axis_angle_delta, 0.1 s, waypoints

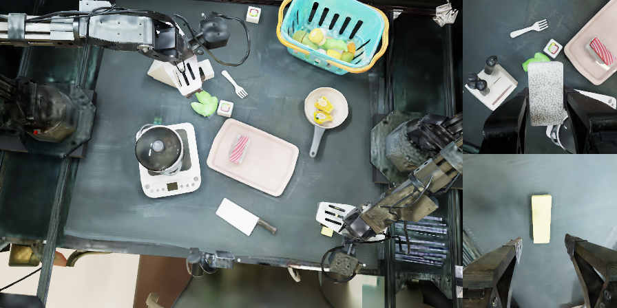R -202 -278 66, -2 2 -100, 26 97 1, 48. L 84 87 216, 16 -28 -95, -88 -47 -1, 36. Camera -247 -15 953, 21 1 -98, 9 -100 1

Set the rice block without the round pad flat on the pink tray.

right position: 0.2 -0.1 -0.8; rotation: -0.73 -0.69 0.03 1.6; gripper: 4.8
left position: -4.6 -5.6 0.2; rotation: -0.07 0.00 -1.00 7.0; gripper: 0.0
